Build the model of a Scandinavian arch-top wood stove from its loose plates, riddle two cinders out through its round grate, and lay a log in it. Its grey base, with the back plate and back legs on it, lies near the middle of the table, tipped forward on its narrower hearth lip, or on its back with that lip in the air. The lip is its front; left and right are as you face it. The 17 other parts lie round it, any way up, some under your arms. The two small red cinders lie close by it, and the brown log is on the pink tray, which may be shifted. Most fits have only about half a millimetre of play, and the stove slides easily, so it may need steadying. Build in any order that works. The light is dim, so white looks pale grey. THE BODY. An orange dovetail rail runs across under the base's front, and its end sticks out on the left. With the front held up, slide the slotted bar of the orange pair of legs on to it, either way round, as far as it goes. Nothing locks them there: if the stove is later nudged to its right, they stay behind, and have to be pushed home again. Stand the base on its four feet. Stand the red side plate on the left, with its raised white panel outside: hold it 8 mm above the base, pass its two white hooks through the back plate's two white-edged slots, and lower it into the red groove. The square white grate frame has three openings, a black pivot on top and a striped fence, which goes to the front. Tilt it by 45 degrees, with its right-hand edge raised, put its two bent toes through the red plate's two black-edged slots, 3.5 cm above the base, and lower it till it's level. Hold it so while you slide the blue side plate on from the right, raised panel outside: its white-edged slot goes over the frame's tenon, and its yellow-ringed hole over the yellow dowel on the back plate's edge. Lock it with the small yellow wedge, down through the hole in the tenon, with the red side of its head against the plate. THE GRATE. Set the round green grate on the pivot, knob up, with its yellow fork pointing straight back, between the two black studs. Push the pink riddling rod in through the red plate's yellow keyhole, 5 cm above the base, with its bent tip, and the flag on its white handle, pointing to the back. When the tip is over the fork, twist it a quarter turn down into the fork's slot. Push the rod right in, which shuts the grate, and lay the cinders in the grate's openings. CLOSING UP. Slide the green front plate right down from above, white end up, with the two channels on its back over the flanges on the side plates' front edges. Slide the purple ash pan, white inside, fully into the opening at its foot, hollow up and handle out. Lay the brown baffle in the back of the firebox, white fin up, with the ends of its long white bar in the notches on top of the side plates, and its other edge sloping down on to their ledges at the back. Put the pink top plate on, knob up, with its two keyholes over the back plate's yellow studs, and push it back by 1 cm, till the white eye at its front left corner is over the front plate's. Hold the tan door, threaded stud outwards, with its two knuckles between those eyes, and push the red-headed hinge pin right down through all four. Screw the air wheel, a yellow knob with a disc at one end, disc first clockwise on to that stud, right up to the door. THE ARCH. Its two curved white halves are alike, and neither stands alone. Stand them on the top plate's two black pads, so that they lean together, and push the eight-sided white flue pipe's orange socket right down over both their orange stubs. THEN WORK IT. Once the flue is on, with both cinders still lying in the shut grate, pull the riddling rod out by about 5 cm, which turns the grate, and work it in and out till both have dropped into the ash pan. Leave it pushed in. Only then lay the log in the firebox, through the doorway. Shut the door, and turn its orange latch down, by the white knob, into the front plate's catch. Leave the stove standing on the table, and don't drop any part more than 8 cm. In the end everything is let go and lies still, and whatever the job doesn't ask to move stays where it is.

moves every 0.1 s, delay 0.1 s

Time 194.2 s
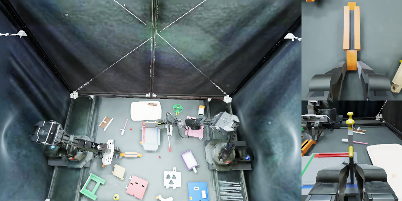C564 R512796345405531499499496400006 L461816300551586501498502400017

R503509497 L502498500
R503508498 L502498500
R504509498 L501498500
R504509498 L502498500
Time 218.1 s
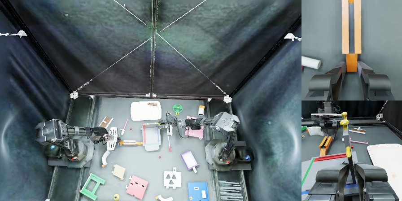C564 R512796345405531499500496400007 L458817319531595499496500400018

R503507500 L501498500
R503507499 L501498500
R503507500 L502498500
R503507499 L501498500
R503506500 L501498500
R503507499 L501498500
R503506499 L501498500
R503506500 L501498499
R503507499 L501498500
R502505503498500499494 L501498499
R501504507497501499494 L501498500
R501504507497501499494 L501498500
R501504506496500499494 L501498500
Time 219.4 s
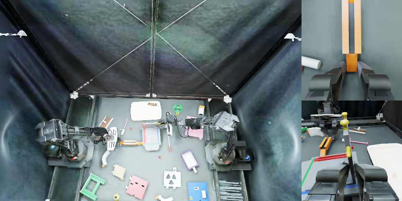C564 R512796345405531498500494400007 L458817319531595499496500400018

R502504507495500499494 L501498500
R502505506495500498494 L501498500
R503505506495501498494 L501498499
R502504506497501499494 L501498500
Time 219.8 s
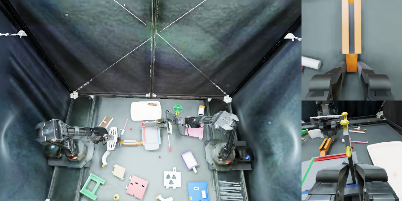C564 R511796347405531496500488401007 L458817320531595499496500400018

R503505504
R504507500499500498494
R504508498
R505508497
R505508498
R505508499
R504508499
R504507499
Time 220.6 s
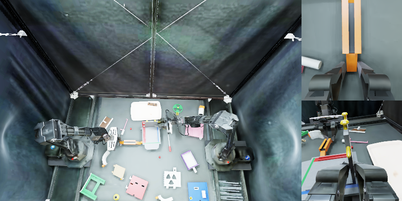C564 R511796347405531496500486401007 L458817320532595499496500400018

R505507498
R505508499
R504507499
R504507499
R505508499
R505508499
R505508499
R504507499
R504507499
R505507498
R505508499
R504507499 L503498496500496499500
R504507499 L503498491499492499500
R505508499 L508499491500495499500
R505508499 L511500495
R505507498 L510501498
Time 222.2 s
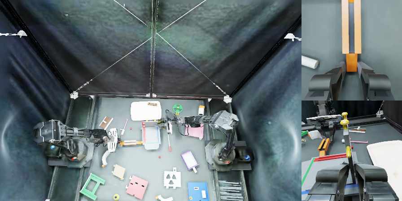C564 R511796347405531496500486401007 L460816318532595501503500400018

R504507499 L513500501
R504507499 L514500500
R504507499 L513501500
R505508499 L510500500
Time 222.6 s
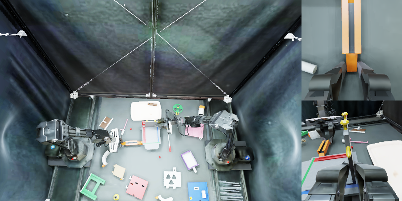C564 R511796347405531496500486401007 L462817318532595501502500400018

R505508499 L508499501
R504507499 L503500501500499500500
R504507499 L500502500
R504507499
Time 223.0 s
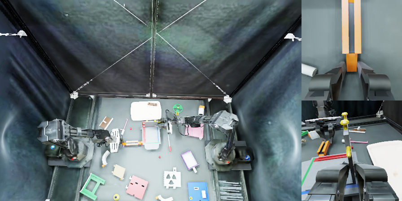C564 R511796347405530496500486401007 L463817318532595501503500400018

R504507499
R504507499
R504507499
R504507499
R504507499
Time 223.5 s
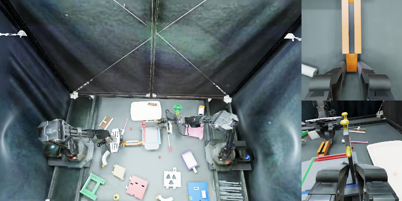C564 R511796347405530496500486401007 L463817318532595501503500400018

R504507499
R504507499
R504507499
R504507499
R504507499
R504507499
R504507499
R504507499499500497494
R504507499 L504499500
R504507499 L508497501
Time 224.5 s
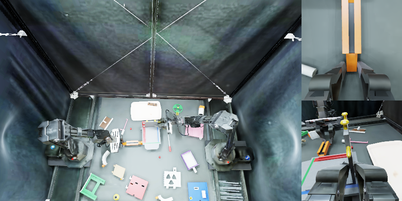C564 R511796347405530496500486401007 L463818318532595501503500400018

R504507499 L511496500500500499500
R504507499 L513495501
R504507499 L513496502
R504507500 L510496502
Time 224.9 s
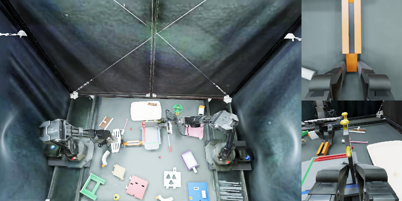C564 R511796347405530496500486401007 L465817318532595501504500400018

R504507499 L507497502
R504507500 L503498502
R504507499 L500500502
R504507499
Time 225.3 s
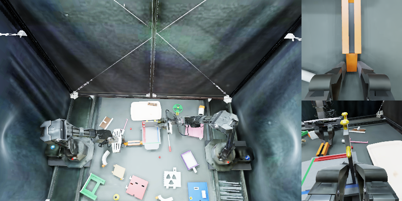C564 R511796347405530496500486401007 L466817318532595501504500400018

R504507499 L499500502
R504506499
R504507499 L499500502
R504507499 L500499502
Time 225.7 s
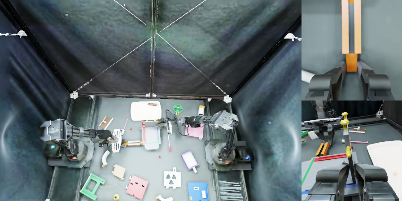C564 R511796347405530496500486401007 L466818318532595501503500400018

R504506499 L500499502
R504506499
R504507499 L500499502
R504507499 L500499502
R504506500 L500499502
R504507499
R504507500
R504507499
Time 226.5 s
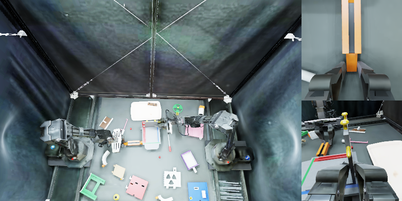C564 R511796347405530496500486401007 L465817318532595501503500400018

R504507499
R504507499
R504507499
R504506499
R504506500 L501500501
R504507499
R504506499
R504506499
R504507499
R504506499
R504506499
R504507499
R504507499
R504507499
R504506499
R504506499
R504506499
R504506500
R504507499
R504506499
R504507499
R504507499
R504507499
R504506499
R504507499
R504506499
R504507499
R504507499
R504507499
R504506499
R504506499
R504507499
R504506499
R504507499
R504506499
R504507499
R504506499
R504507499
R504507499
R504507499
R504507499
R504507500
R504507499
R504507499
R504507499
R504507499
R504507499
R504507499
R504506500
R504506499
R504507499
R504507499
R504507499
R504507499
R504506499
R504507499
R504506499
R504507499
R504507499
R504507499
R504507499
R504507499
R504506499
R504506499
R504506499
R504506500 L502499501
R504506499 L503499502
R504507499 L502500502
R504507499 L502499502
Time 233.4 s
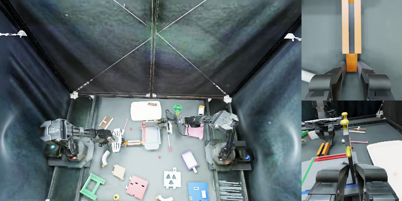C564 R511796347405530496500486401007 L466818318532595501503500400018

R504507499 L500500500
R504507499 L499500499
R504506499
R504507499
R504506499
R504506499
R504507499
R504506499
R504507499
R504507499
R504506499
R504506499
R504507499
R504506499
R504507499
R504507499
R504506499
R504507499
R504506499
R504507499
R504507499
R504506499
R504507499
R504507499 L505499499
R504506499 L509498499500500499500
R504507499 L510497499
